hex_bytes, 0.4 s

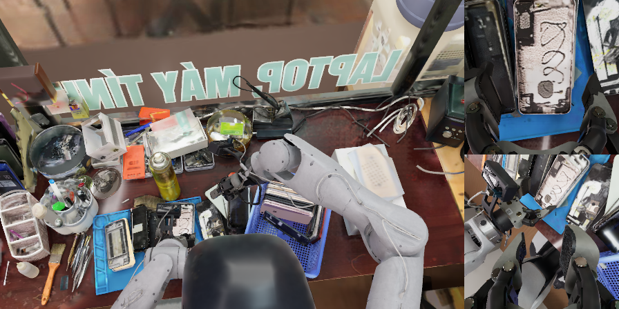R -35 1097 438, -66 74 -11, 63 63 47, 40. L -161 1268 370, -2 85 53, 100 2 1, 90. Camera 1332, 0 89 46, 100 0 0

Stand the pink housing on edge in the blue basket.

800800800800800800AAF7BF8058A181E7B6817467
